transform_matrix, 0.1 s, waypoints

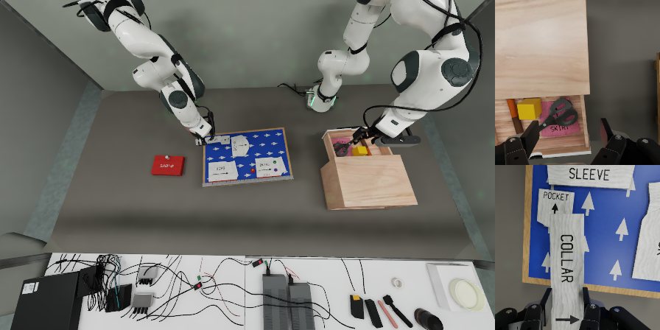R 390 -245 227, -5 -2 -100, 98 19 -6, 37. L 502 505 396, 0 0 -100, 0 -100 0, 72. Camera 833 38 1054, -33 -4 -94, 0 100 -4
right matrix: -0.187 0.981 -0.053 0.390 0.982 0.186 -0.024 -0.245 -0.013 -0.056 -0.998 0.227; gripper: 0.037
left matrix: 1.000 -0.002 0.005 0.502 -0.002 -1.000 -0.002 0.505 0.005 0.002 -1.000 0.396; gripper: 0.072

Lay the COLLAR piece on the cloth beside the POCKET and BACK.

right matrix: -0.671 0.739 -0.062 0.408 0.741 0.671 -0.012 -0.228 0.033 -0.055 -0.998 0.220; gripper: 0.000
left matrix: 1.000 -0.003 0.002 0.502 -0.003 -1.000 0.002 0.505 0.002 -0.002 -1.000 0.396
